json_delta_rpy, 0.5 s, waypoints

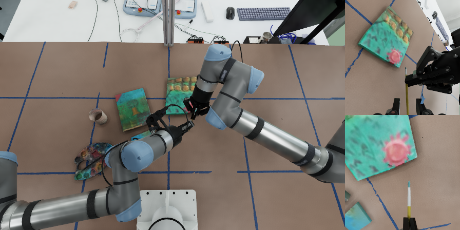R 436 -117 140, -40 15 -91, -36 -93 0, 5. L 377 -85 179, 47 -56 -69, 28 -64 71, 32. Camera 194 -4 829, 34 -2 -94, -1 -100 2

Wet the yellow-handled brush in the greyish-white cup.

{"right": {"position": {"x": -0.2, "y": 0.2, "z": -0.1}, "rotation": {"roll": 0.0, "pitch": 0.0, "yaw": -0.1}, "grip": 0.00}, "left": {"position": {"x": 15.6, "y": -16.5, "z": -21.8}, "rotation": {"roll": 0.0, "pitch": -0.1, "yaw": 0.0}}}
